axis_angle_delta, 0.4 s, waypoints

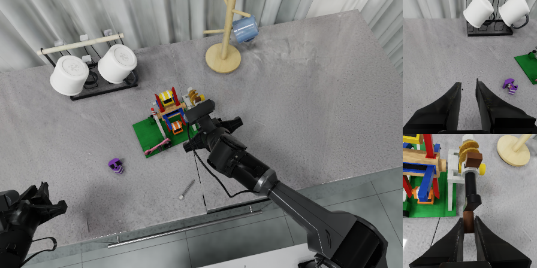R 438 -78 112, 66 2 -75, 24 -95 18, 13. L 327 338 179, 82 0 -57, 0 -100 1, 18. Camera 141 -2 759, 39 -7 -92, -20 -98 -1

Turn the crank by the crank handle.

right position: -0.2 0.7 0.2; rotation: 0.97 -0.24 0.09 0.8; gripper: 0.0
left position: 0.0 0.0 0.0; rotation: 0.60 -0.60 0.52 0.1; gripper: 1.8
